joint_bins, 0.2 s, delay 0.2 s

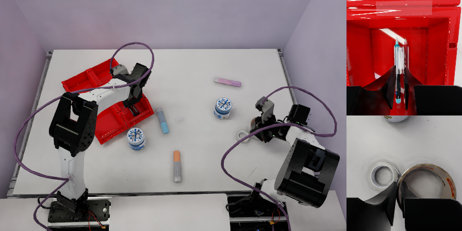R joints -27 79 34 -21 -47 -56, 278 -335 46, 60 51 -62, 64 -77 -2, 7. L joints -28 117 85 -37 -33 -55, 428 159 42, 52 34 -78, 55 -84 0, 14. Camera -180 -4 953, 50 -2 -86, -3 -100 1

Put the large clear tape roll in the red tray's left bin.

128 122 141 108 128 128 0 128 128 128 128 128 128 0
